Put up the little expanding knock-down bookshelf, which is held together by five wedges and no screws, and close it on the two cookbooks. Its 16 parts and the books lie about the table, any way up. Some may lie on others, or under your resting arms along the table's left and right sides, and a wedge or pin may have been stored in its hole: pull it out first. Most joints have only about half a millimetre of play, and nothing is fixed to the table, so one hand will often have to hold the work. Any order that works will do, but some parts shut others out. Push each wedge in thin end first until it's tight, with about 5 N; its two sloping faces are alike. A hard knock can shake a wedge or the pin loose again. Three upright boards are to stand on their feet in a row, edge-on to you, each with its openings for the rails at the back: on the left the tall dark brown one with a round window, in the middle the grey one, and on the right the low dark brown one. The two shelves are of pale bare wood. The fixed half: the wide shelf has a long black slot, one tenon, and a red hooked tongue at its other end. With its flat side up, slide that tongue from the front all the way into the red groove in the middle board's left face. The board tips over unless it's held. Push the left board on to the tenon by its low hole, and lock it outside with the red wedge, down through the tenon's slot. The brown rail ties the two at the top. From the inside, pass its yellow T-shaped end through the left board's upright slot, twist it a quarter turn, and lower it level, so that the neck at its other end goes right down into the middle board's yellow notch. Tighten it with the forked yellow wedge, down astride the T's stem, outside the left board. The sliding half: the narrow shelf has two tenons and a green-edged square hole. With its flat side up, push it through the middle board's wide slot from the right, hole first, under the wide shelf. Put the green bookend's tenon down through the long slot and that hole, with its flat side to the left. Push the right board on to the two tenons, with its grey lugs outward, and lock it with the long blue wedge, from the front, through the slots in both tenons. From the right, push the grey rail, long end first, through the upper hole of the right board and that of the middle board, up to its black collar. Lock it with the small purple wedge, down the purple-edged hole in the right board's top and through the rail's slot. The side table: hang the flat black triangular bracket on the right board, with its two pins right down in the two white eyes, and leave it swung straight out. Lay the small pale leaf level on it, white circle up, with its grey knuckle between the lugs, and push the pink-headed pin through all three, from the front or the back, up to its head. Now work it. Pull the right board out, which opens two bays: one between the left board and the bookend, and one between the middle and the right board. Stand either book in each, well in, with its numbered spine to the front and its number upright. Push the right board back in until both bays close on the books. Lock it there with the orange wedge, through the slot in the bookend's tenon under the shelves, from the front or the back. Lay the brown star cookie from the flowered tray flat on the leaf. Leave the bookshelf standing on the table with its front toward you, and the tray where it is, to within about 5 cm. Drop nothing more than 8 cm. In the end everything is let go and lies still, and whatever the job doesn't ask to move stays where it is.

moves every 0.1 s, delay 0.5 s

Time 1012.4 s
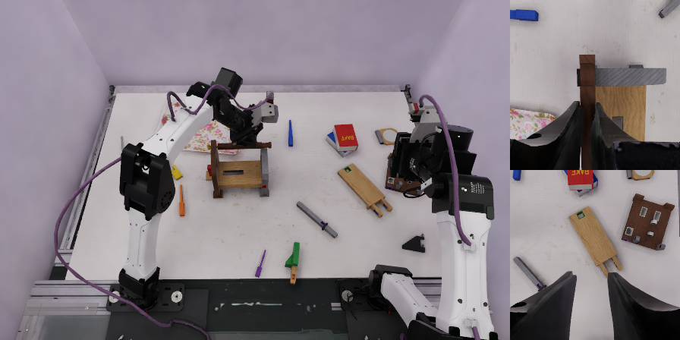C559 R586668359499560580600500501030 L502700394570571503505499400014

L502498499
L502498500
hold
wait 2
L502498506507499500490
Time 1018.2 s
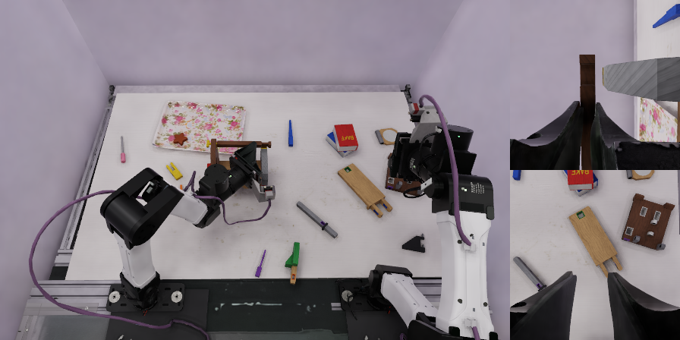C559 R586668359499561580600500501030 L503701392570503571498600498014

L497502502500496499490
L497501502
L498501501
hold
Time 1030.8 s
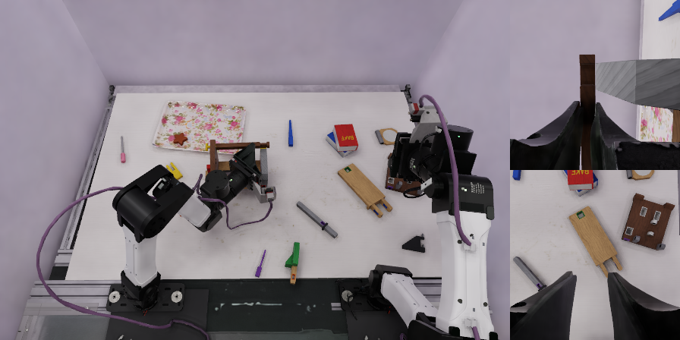C559 R586668359499561580600500501030 L502703393566498575500600502014

L503506498498503501490
L503506497498503501490
L504506497498503501490
L503506497497502501490
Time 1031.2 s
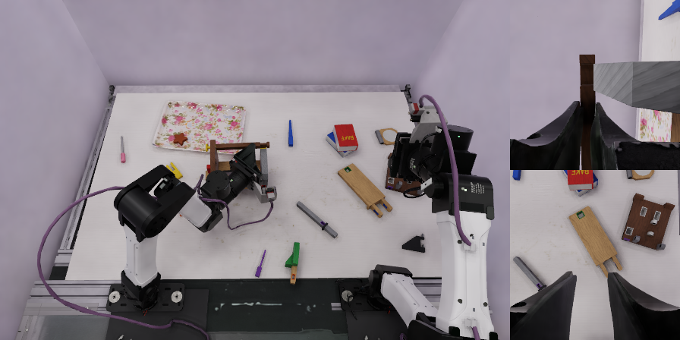C559 R586668359499561580600500501030 L502703393566498575501600502014

L503507498497501501490
L503507499497501501490
L502507500497500501490
L501507502497499501490
L502506502
L504506502
L502507501
L500507499498501501490
L500507499498502501490
L500507499498501501490
L501507498498502501490
L501507498498502501490
L501507498497502501490
L501507498497502501490
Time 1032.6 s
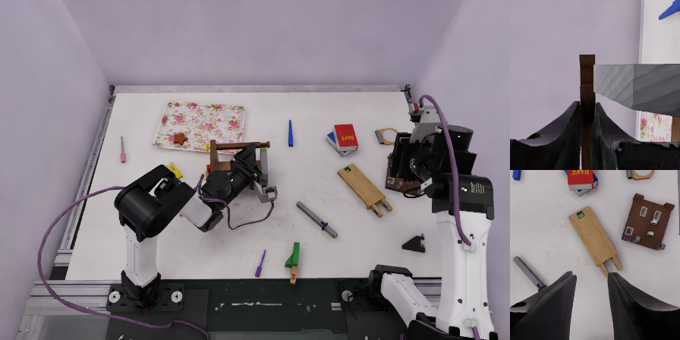C559 R586668359499561580600500501030 L502703393565498576501600502014

L501507498497501501490
L501507498498501501490
L501507498498501501490
L501507498498501501490
L501507498498501501490
L501507498
L501507498
L500505499497501502490
L500504499496500502490
L500501499496500503490
L500498500496500503490
L500493500497500502490
L500489500
L499492500500500500490
L498494500
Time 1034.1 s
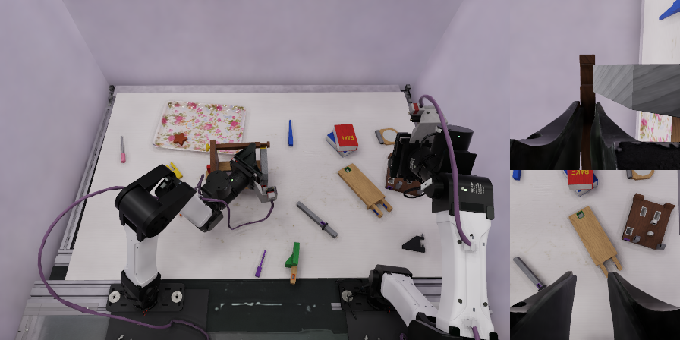C559 R586668359499561580600500501030 L502703393565498576501600502014

L498492500
L498490501503499498490
L498490501503499498490
L498490501503499498490
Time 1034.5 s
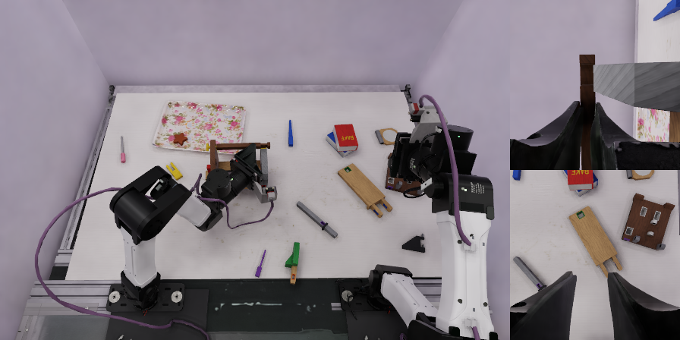C559 R586668359499561580600500501030 L502703392566502575499600499014

L498490501503499498490
L498490500503499498490
L498490500503499498490
L498490501503499498490
L498490501
L498490501
L498491501
L498491501
L498491501
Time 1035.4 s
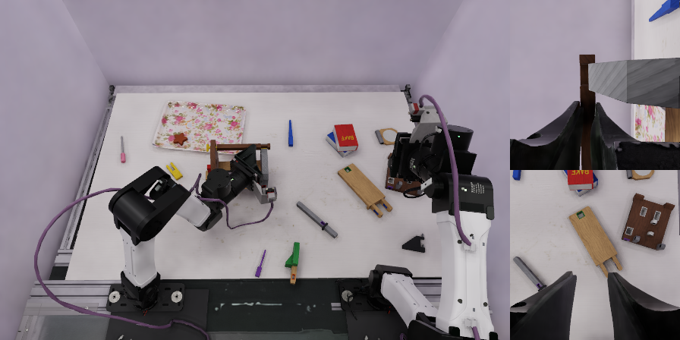C559 R586668359499561580600500501030 L502704392567503575498600498014

L499492501
L499492501
L499494501
L499495501
L499496501
L499498501
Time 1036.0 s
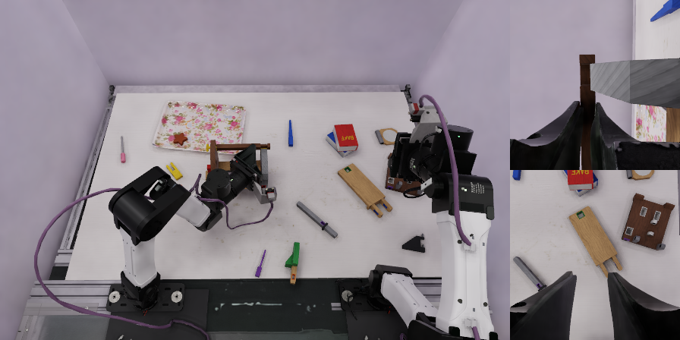C559 R586668359499561580600500501030 L502703392567502575499600499014

hold
hold
hold
hold
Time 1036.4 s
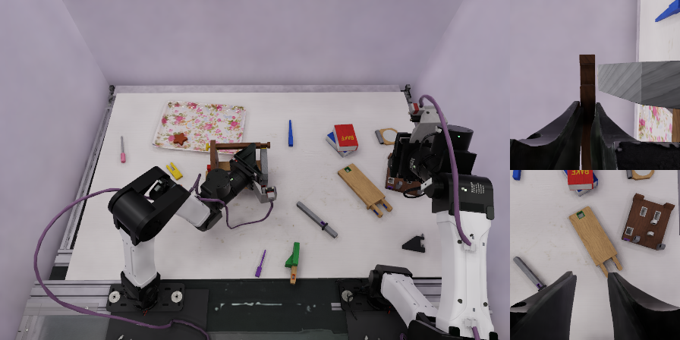C559 R586668359499561580600500501030 L502702392567500575500600500014

L499501501
L499500501
L499501501
L499502501
L500503500
L500505500
L500506500
L500508500
L500509500
L501512499500501501490
L501514499
L501515498498502502490
L501516498498502502490
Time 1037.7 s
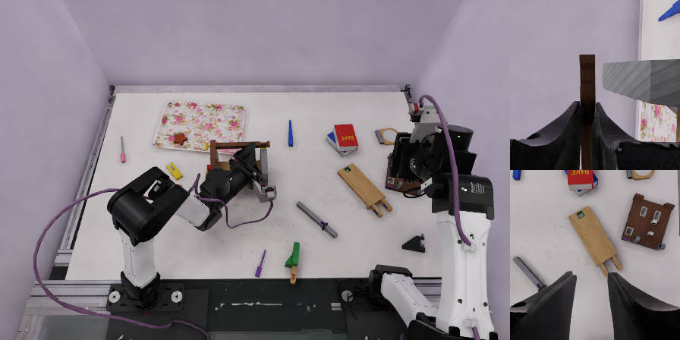C559 R586668359499561580600500501030 L502701392566499575500600501014

L500515498497501502490
L500515499497501502490
L500516500497500502490
L500516501497499502490
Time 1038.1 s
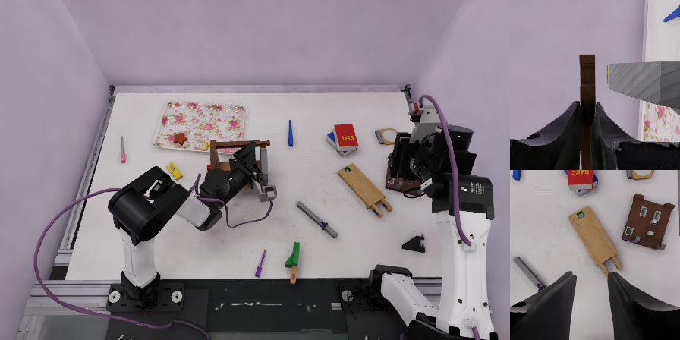C559 R586668359499561580600500501030 L502700392566497575502600502014

L501515502497498502490
L501512502498498502490
L502510502
L503510501
L504509500499500501490
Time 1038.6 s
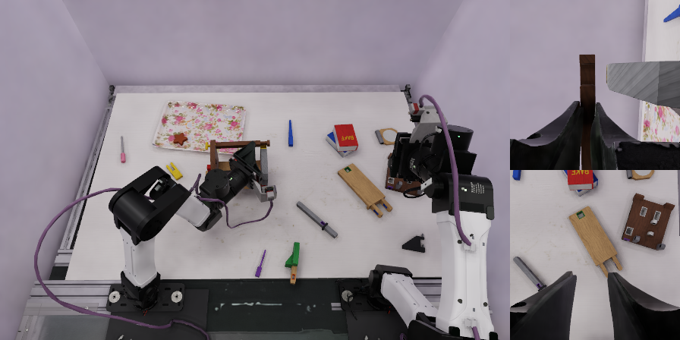C559 R586668359499561580600500501030 L502700392566497575502600502014

L504509499499501501490
L505509498
L504509497498502502490
L504510497498502502490
L504510498498502502490
L503511498498501502490
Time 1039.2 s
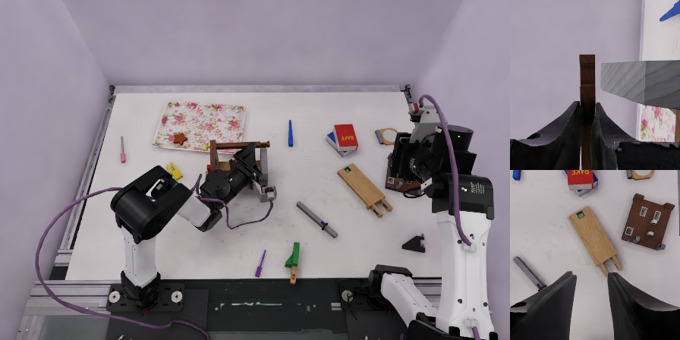C559 R586668359499561580600500501030 L502702392566498575501600502014

L503511499
L503511500498500502490
L504511501498499502490
L504511501498498502490
L505510501
L505509501
L502509501498500501490
L501510500
L502510500
L503510499
L503510499
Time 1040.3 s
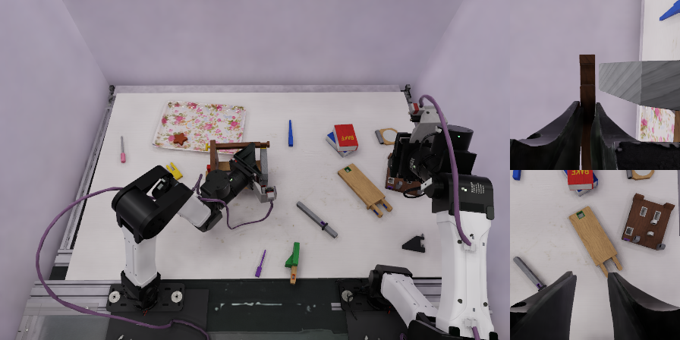C559 R586668359499561580600500501030 L502702392566498575501600502014

L503510499
L503510499
L502509499
L502506499
L502505499
L501505499
L500505500
L500505500
L500505500
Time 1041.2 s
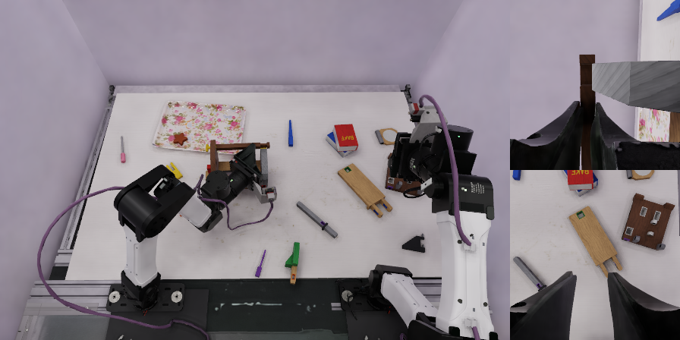C559 R586668359499561580600500501030 L502703392566498575501600502014

L500504500
L500504500
L500504500
L500504500
L500503500
L500503500
L500503500
L500503500
L500498500
L500497500
L500497500
L500497500
L500497500501500499540
